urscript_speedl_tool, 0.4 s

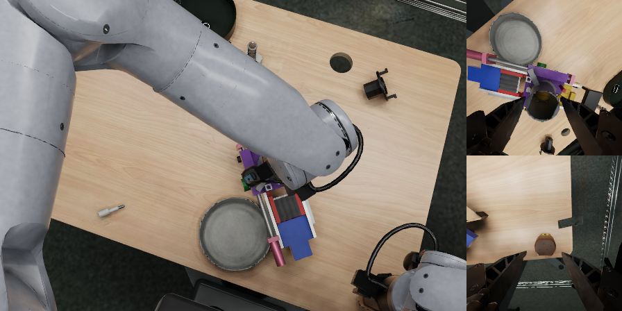R 251 859 2, -1 100 -1, 89 0 -45, 60. L 76 791 226, -6 98 17, -53 -17 83, 59. Camera 937, 0 96 29, 100 0 0

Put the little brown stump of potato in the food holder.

speedl(in_tool([0.001, 0.002, 0.014, 0.01, 0.02, 0.02]), a=5) # right
rq_move(58) # right
speedl(in_tool([0.000, 0.001, -0.016, 0.00, 0.00, 0.00]), a=5) # left
rq_move(68) # left
